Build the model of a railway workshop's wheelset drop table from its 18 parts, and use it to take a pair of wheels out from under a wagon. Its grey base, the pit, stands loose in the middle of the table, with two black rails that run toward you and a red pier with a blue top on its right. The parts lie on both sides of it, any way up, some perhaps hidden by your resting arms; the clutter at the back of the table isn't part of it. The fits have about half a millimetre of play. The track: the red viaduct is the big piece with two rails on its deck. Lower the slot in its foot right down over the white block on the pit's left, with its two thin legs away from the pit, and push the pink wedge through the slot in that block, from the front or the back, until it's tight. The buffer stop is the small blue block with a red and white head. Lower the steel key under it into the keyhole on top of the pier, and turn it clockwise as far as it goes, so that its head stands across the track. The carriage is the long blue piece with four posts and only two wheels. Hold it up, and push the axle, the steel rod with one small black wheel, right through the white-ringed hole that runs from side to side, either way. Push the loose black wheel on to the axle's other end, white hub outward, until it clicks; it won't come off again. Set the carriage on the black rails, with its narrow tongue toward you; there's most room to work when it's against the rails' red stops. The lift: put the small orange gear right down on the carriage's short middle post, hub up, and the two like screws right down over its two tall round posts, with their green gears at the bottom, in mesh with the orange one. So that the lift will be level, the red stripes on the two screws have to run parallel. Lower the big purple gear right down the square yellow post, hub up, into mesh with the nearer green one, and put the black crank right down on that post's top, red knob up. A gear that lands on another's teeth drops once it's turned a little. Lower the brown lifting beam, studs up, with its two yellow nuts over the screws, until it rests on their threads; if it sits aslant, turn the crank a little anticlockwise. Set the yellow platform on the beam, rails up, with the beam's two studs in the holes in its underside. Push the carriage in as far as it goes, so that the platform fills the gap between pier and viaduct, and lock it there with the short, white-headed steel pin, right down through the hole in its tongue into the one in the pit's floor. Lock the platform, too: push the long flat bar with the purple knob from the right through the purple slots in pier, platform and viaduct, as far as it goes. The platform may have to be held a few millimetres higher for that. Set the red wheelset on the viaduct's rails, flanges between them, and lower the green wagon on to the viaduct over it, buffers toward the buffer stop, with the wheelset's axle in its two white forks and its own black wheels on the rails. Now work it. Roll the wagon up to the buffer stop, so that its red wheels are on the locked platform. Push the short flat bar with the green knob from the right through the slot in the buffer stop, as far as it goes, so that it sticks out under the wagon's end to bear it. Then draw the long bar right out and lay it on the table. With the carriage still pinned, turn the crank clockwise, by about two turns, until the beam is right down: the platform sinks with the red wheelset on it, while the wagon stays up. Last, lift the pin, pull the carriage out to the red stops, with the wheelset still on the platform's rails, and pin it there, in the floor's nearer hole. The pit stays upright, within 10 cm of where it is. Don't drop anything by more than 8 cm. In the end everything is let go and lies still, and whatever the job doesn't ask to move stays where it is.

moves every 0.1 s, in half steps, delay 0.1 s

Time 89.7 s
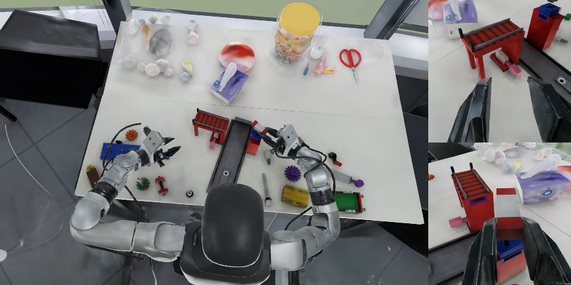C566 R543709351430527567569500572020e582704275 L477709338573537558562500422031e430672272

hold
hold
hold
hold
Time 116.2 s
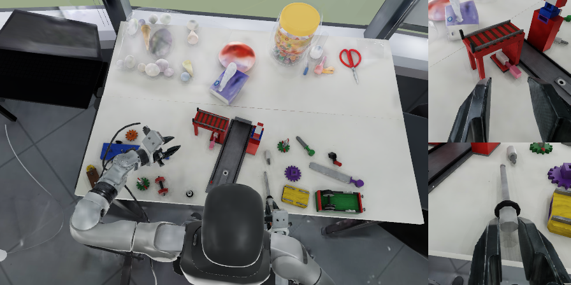C566 R552741299494536593600500507015e580698228 L477708338572537558563500422031e430672272

R496518500
R496516500
R498510498
R498504498
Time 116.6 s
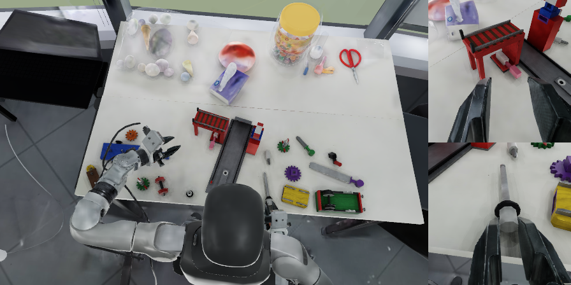C566 R552744299494536593600499507015e579700228 L477708338572537558563500422031e430672272

hold
hold
hold
hold
hold
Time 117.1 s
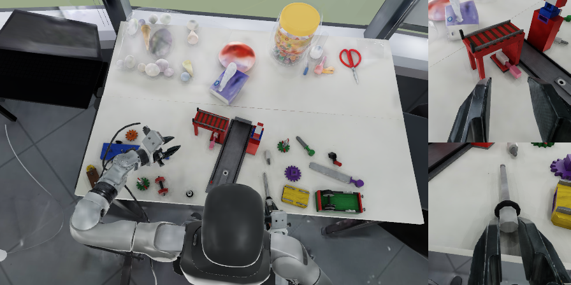C566 R552744299493536593600499507015e578700228 L477708338572537558563500422031e430672272

hold
R498500500502500500518
R498500500502500500518
R500502500500500500513
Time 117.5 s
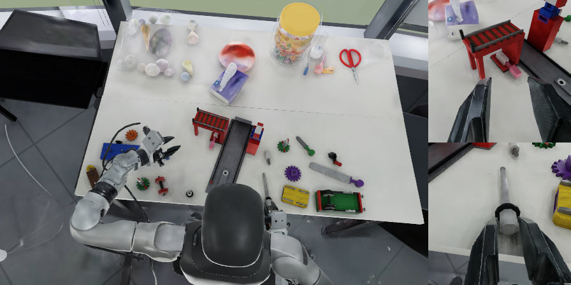C566 R552744299493535593600499508024e578700228 L477708338572537558563500422031e430672272

hold
hold
hold
R501486488
R502472476
